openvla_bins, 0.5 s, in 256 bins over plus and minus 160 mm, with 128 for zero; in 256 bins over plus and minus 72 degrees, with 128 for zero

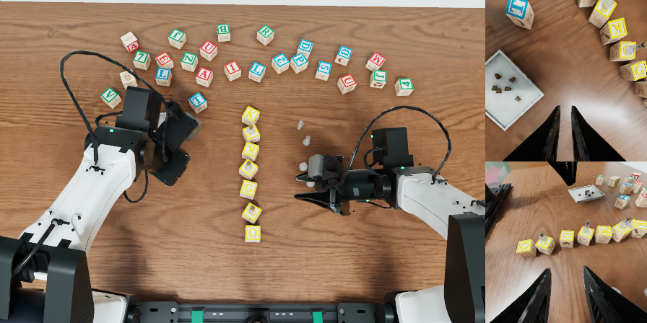R 116 51 825, -89 7 44, 12 -92 38, 38. L -132 -2 837, 25 8 97, 80 55 -25, 16. Camera 877, 2 -34 -94

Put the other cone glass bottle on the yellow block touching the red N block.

174 71 168 128 136 152 105 91 95 155 88 102 85 47
